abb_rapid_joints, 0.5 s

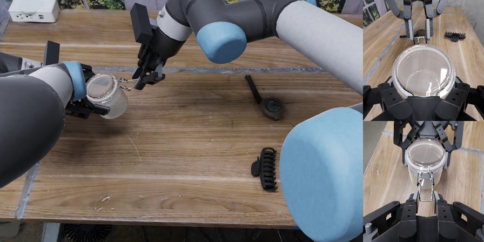R joints -160 -58 79 -115 -60 -81, 571 238 186, -11 49 -86, 98 21 -1, 23. L joints -165 -64 105 -119 -149 105, 552 322 144, 12 -86 -50, -99 -13 -1, 76. Camera -35 134 869, 58 1 -81, 1 -100 0
T_ROB_R: MoveAbsJ [-159.9,-58.4,79.0,-114.8,-59.7,-80.6], vmax, fine, tool0;
T_ROB_R: g_MoveTo 22.6;
T_ROB_L: MoveAbsJ [-164.8,-63.9,105.4,-119.2,-149.0,105.2], vmax, fine, tool0;
T_ROB_L: g_MoveTo 76.4;

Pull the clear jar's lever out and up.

T_ROB_R: MoveAbsJ [-147.3,-51.2,56.1,-93.1,-95.3,-69.0], vmax, fine, tool0;
T_ROB_R: g_MoveTo 10.0;
T_ROB_L: MoveAbsJ [-167.2,-68.7,104.3,-119.8,-137.3,98.1], vmax, fine, tool0;
T_ROB_L: g_MoveTo 60.0;
